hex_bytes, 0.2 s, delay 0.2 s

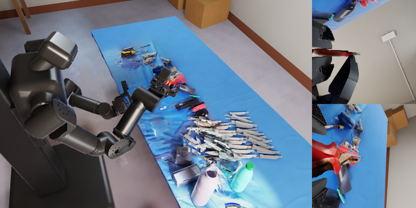R 83 926 1004, 39 48 79, 82 21 -53, 82. L 32 944 979, 93 -26 27, -9 -87 -49, 15. Camera 1064, 1 74 68, 100 -1 0

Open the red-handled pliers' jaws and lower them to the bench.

7C18096E989F73271800081C8077799106DF6F2FFF
